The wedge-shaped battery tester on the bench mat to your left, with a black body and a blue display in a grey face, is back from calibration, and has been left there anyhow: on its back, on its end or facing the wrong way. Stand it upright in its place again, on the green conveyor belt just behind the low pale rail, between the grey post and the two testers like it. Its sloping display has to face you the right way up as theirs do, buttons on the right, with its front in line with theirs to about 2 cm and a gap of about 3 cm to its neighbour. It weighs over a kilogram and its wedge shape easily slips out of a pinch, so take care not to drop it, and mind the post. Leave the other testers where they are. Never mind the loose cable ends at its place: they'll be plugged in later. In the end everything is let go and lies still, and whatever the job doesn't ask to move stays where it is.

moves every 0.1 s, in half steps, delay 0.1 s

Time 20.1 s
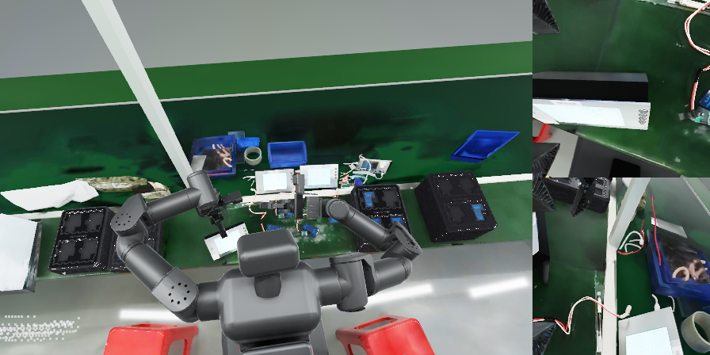C561 R492800381431564533572564527108e605762313 L443820360507598484539482410108e386729328

hold
hold
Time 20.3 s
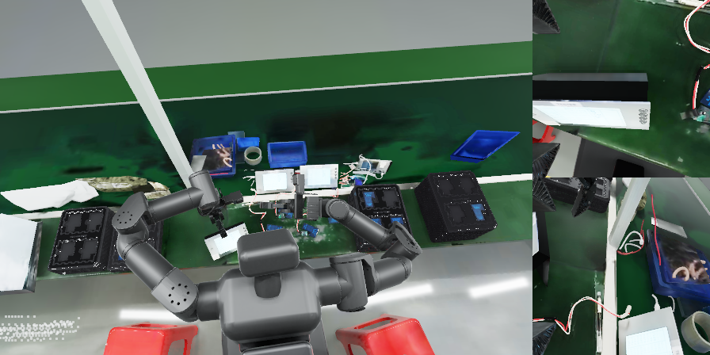C561 R492800381431564533572564527108e605762313 L443820360507598484538482409108e387728329

hold
hold
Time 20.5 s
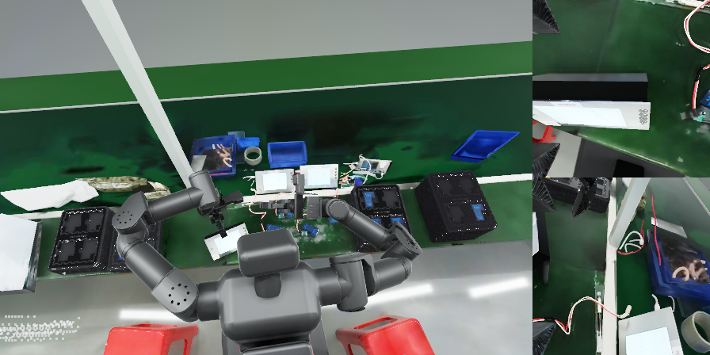C561 R492800381431564533572564527108e605762313 L443820360506598484538482409108e387728329

L504508493
L509514484
L517538469
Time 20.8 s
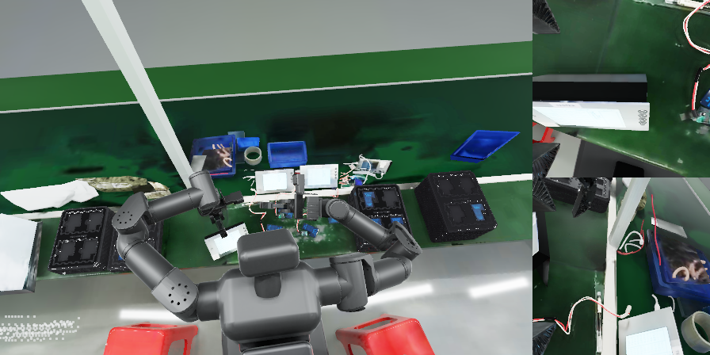C561 R492800381431564533572564527108e605762313 L443821360506599484538483409108e387729329

L521556465e510526504
L516540471e509504508
